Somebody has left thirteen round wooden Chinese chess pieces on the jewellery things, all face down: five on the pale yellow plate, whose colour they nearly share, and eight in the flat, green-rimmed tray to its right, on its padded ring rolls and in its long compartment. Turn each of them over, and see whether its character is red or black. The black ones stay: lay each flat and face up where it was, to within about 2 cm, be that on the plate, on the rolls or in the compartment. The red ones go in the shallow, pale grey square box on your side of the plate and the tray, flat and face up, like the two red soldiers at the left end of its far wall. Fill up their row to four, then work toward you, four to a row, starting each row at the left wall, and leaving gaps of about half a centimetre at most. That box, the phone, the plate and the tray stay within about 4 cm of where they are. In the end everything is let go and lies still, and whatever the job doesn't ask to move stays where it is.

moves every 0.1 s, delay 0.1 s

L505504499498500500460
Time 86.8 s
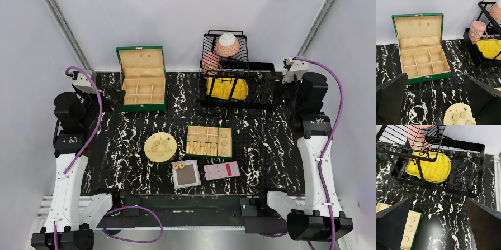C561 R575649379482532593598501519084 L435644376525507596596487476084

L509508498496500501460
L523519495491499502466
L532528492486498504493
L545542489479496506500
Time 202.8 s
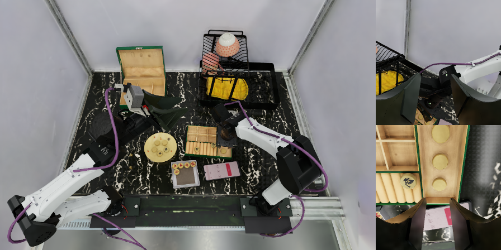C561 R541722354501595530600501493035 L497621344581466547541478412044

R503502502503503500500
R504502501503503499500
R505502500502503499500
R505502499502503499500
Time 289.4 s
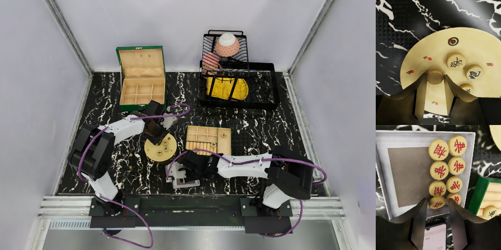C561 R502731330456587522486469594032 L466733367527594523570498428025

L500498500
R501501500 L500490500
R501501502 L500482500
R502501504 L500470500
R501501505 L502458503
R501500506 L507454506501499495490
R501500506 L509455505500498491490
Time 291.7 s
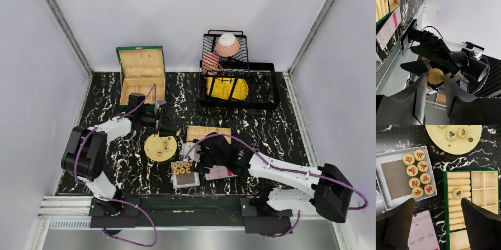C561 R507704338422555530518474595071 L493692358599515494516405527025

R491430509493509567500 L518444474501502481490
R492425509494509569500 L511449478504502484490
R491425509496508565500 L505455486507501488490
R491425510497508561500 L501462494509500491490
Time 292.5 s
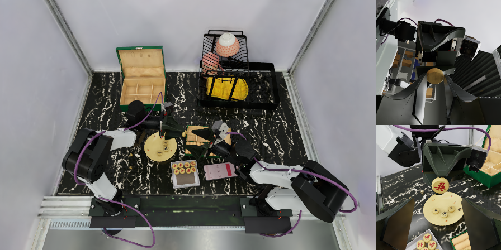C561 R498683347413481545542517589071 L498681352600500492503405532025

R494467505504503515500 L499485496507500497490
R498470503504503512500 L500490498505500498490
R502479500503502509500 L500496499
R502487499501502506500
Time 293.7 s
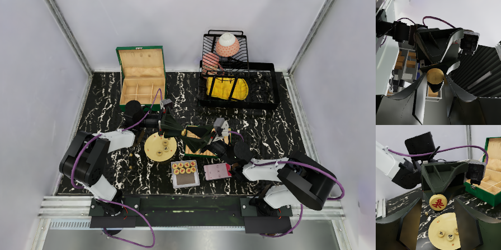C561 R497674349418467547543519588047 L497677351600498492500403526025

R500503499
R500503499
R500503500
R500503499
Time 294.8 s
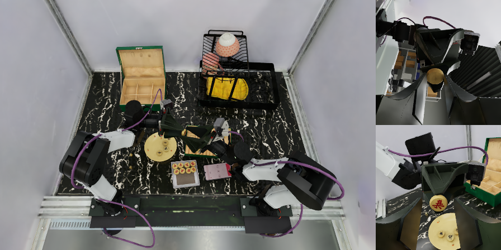C561 R497674349418467547543519588047 L497677351600498492500404526025

hold
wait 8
R501502500500500499468
R501502500500500499468
R501501500500500499477
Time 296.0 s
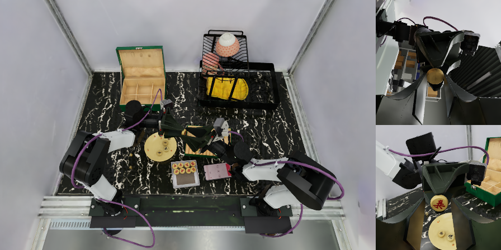C561 R497674349418468547543519588025 L497678351600498491501404526025

R500501499500500499492
R500501499500500499492
R500501499500500499492
L500499501501499500521
L500499501501499500521
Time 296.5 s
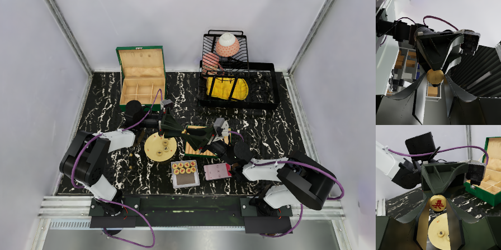C561 R497674349418468547543519588025 L497678351600498491501404526026

L500499501500499500518
R501497500
R501495500
R501495500
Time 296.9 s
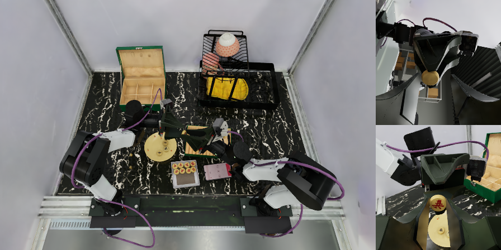C561 R497676348417470547543520588025 L498677352600498493500403526044

R500496500
R502497500 L492500502
R505497498 L485501505
R508498496 L474502510501501500500
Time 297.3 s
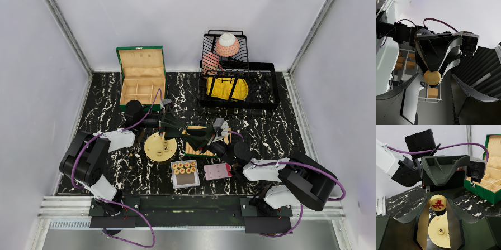C561 R497675348417469547543519588025 L497678352600498493500403526044

R510501494501500498490 L464503514502500501500
R504511489501497489490 L460503512507499508500
R497520486502495480490 L461503507511499514500
R488537478503492465490 L456501498519496525500
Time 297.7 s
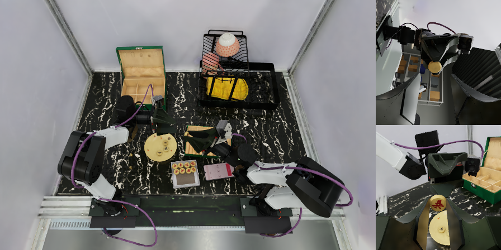C561 R499674345416470545542516589025 L489678358600501497502403523044

R481553473503490452490 L445503489526494536500
R474564467504487440490 L428506487533489548500
R474569465505486434490 L411507485542485560500
R479577465506486430490 L398504481549484571500
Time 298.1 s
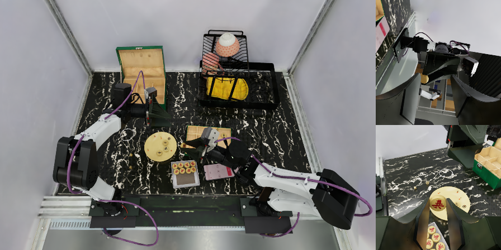C561 R492683334405507532531493595025 L482677365598517508516402508044

R487585467507488427490 L388503475553484580500
R494585471508490428490 L383505470552484584500
R500578473510491431490 L387509470547485583500
R506562481510493443490 L405516479535486570500
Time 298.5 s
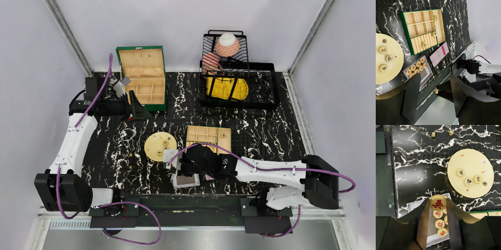C561 R483705322425564519503475597025 L455670361565556551574439472044

R509550488509495454490 L423521494526487556500
R512540499507498469490 L441525504516488541500
R510532505506500481490 L455520508512491530500
R506523507504501490490 L472508511509494519500
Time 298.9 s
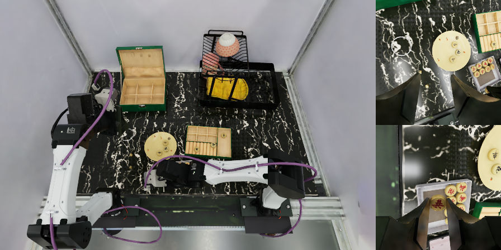C561 R484720318453586519486471595025 L436674357529566569595486473044

R500516507503501496490 L485501511508497511500
R499512505503501498490 L494500510506499505500
R498510505502501498490 L498502508504500502500
R499509505502501498490 L499502507
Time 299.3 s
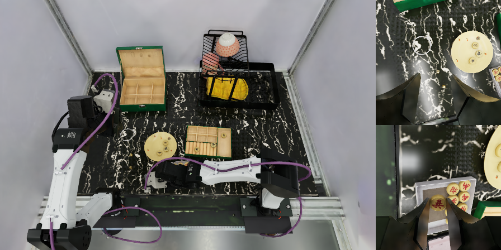C561 R485722318454587520485471594025 L433674358521565573597496475044

R499508504502501498490 L500502506
R499508504 L501501506
R499507504 L501500504
R499506504 L501499502
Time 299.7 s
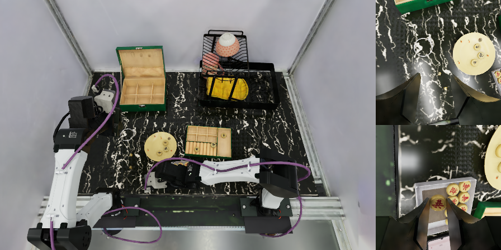C561 R485723319455587520485470594025 L433674359521564574597497475044

R500503503
R499500502
R499499501
hold
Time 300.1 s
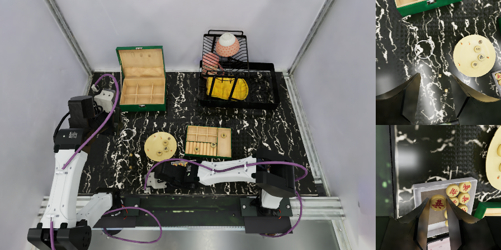C561 R485724319456587522485469594025 L433674360521563575597498475044

hold
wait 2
R500503501
R500506502
R500512504
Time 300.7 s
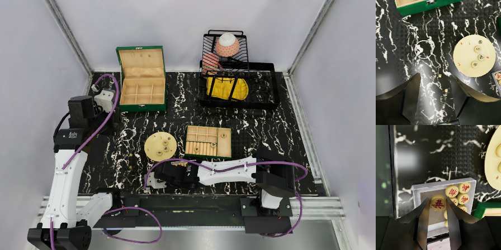C561 R484724320456587522486469594025 L433674360521563575597498475044

R501518504
R502520504
R501518505
R499512503
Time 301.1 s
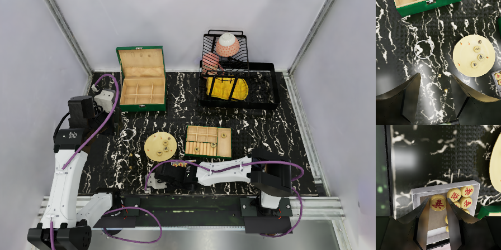C561 R485729321457587522485469594025 L433674360521563575597497475044

R498509502
R499506501
R500505500
R501504500
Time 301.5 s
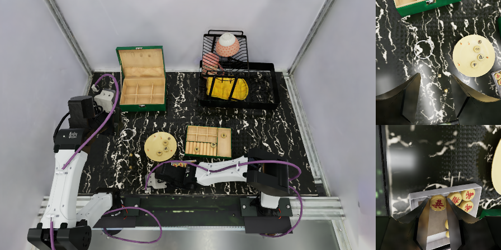C561 R484731321456587523486468594025 L433674360521563575597497475044

R502504499
R502504499
R502504499
R502503499
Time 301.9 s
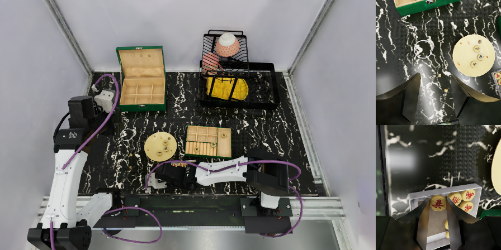C561 R484731321456587523486468594025 L433674359521563575597497475044

R501502499
R501502498
R500501498
hold
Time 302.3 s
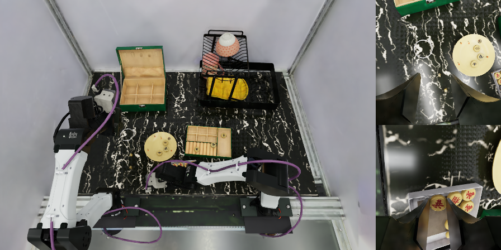C561 R484731322456587522485468594025 L433674359521563575597497475044

hold
hold
hold
R500499500500500500514
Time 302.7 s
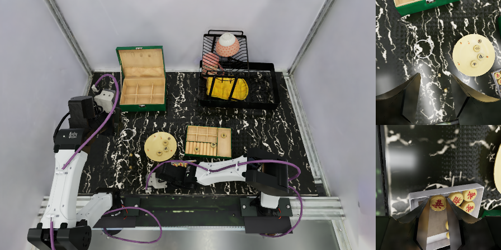C561 R484732321456587522485469594025 L433674359521563575597497475044

R500499500500500500508
R500500500500500500506
hold
hold
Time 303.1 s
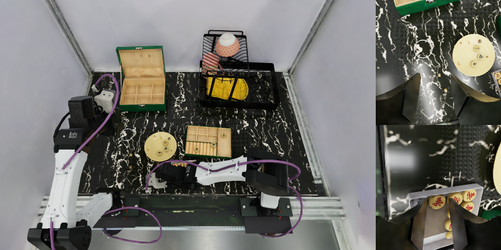C561 R484732322456587522485469594032 L433674359521563575597497475044

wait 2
R500500501
R500500502
R500500505
R499500507
R499500509
R499499509
R499499509
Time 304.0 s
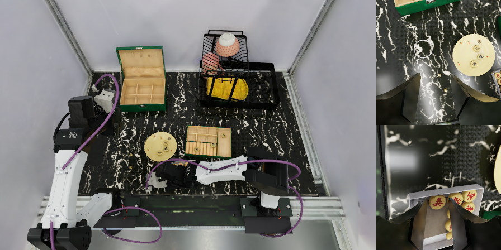C561 R484732322455587520485470594032 L433674359521563575597497475044

R499499508
R499499508
R499499508
R499491507
R499483505
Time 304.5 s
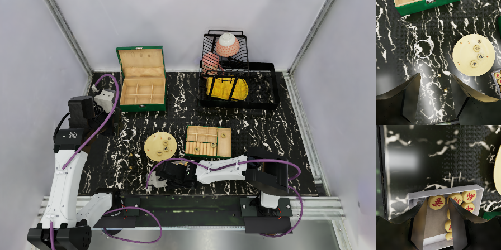C561 R484732322455587520485470594032 L433674359521563575597497475044

R500471500
R498460496
R502458498502503503500
R508458501502505505500
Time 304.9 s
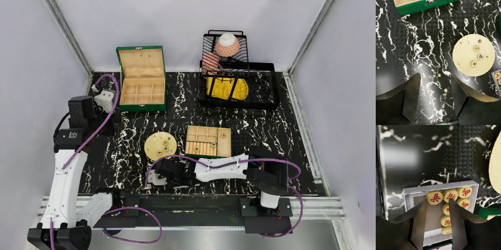C561 R485729323459589520484471595032 L433674359521563575597497475044

R522458507502512508500
R534459513501517510500
R556457521501526513500
R573457527500533514500
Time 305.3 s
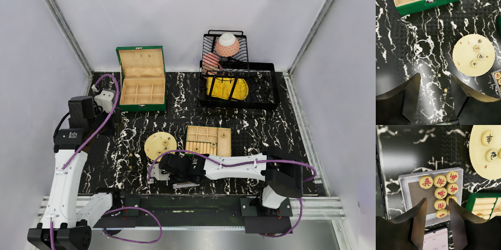C561 R492717327454585526497469595032 L433674359521563575597497475044

R583454530500538516500
R585452531499541518500
R588455531498542517500
R590459529497541516500
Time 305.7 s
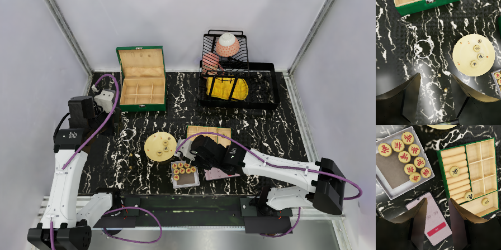C561 R518700339452575546540472587032 L433674359521563575597497475044

R590464527496540515527
R588466523495538516527
R581466520494535517520
R573460519496532519500
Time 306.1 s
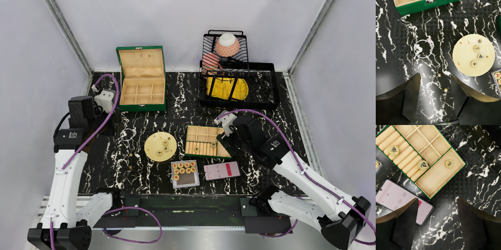C561 R550690351470570565579481558059 L433674359521563575597497475044

R556458517499525518500
R543461513500519517500
R523472508500510513500
R511479505500505511500
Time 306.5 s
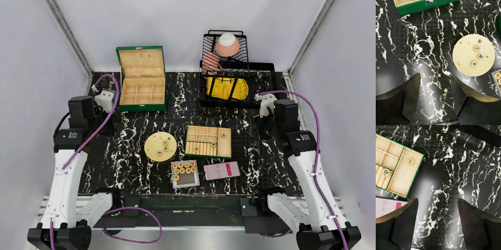C561 R571680358482567572595494529059 L433674359521563575597497475044

R499486500501500507500
R493487498502498505500
R491487498503497504500
R492487499503498503500
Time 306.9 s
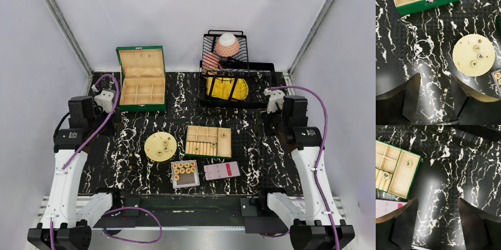C561 R572680358481568571596498527059 L433674359521563575597497475044

R493487499503498503500
R493487500504498503500
R495489500503499503500
R496493499502500502500
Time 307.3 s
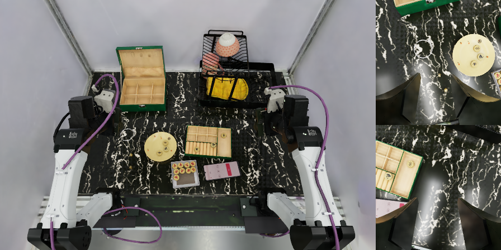C561 R571678358479567571596499529059 L433674359521563575597497475044

R498495499
R499496499
R499498499
hold
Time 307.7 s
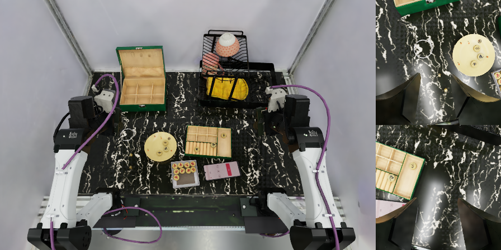C561 R571676358479566572596500528059 L433674359521563575597497475044

hold
hold
hold
hold
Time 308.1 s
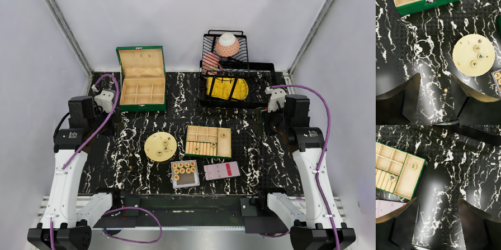C561 R571676358478566572596500528059 L433674359521563575597497475044

R495504497499498499460
R490508495499496499460
R475518486497492497460
R465529479494489496484
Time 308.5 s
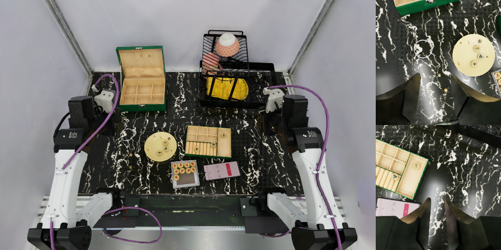C561 R567676356474565572594500534016 L433674359521563575597497475044

R450546469490485493490
R444557465488483491500
R441562464488483490500
R441562466489484489500
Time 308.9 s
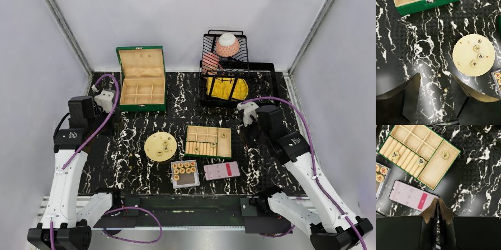C561 R545688343460573555581500559002 L433674359521563575597497475044

R440560471491486490500
R437559472492485490500
R438557474493486492500
R439554475494486493500
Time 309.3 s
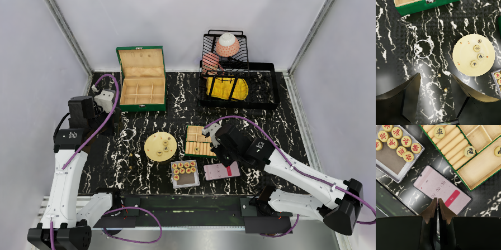C561 R524705330458584534563500577002 L433674359521563575597497475044

R449545482496489496500
R457541487498492497500
R471536497500496499500
R478532503
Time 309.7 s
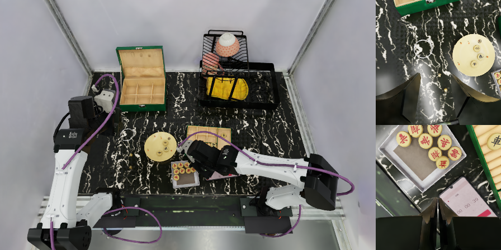C561 R510718323460588524553501585002 L433674359521563575597497475044

R487528507
R494528507
R501524504
R504519503
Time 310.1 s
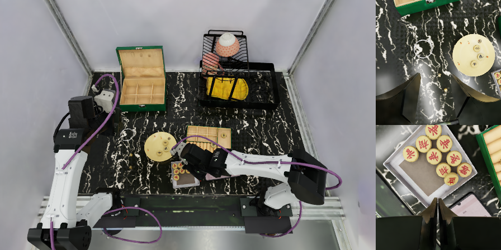C561 R505722325457587524552502585002 L433674359521563575597497475044

R505514502
R507514501
R508513501500501497500
R506509501
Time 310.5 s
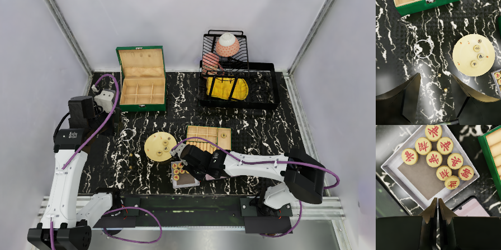C561 R505724325457587525552502585002 L433674359521563575597497475044

R503503503
R501500503
R501499502
hold
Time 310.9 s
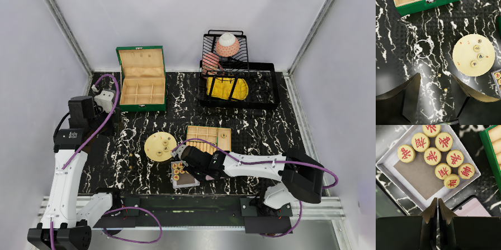C561 R506726325458587525553501585002 L433674359521563575597497475044

hold
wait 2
R501501500498500497500
R500503500496500495500
R500505500494500491500
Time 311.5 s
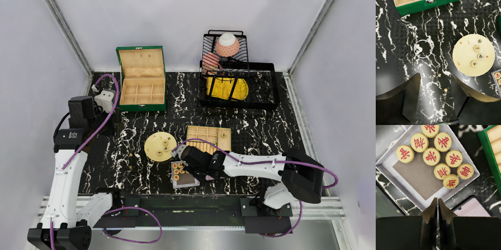C561 R507727325460588525553500585002 L433674359521563575597497475044

R497503501492500489500
R494498502492499491500
R495497500492499492500
R499497497494499495500
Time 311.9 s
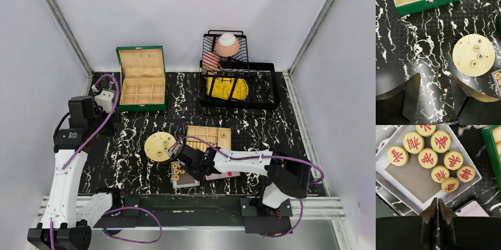C561 R506729326468593521554499584002 L433674359521563575597497475044

R500496496495499497500
R499496496496499499500
R497497498497499500500
R494501499497499500500
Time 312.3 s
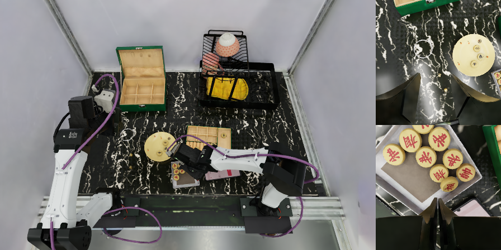C561 R507730326472594519554499584002 L433674359521563575597497475044

R493505500497499500500
R492507501498499501500
R490506502498499502500
R489502503499499503500
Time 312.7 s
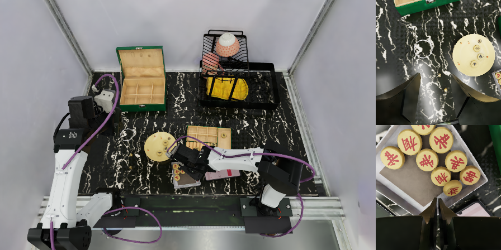C561 R506733326474595518554499584002 L433674359521563575597497475044

R490501503498499503500
R489499504498499503500
R487499505498499503500
R485499507499498502500
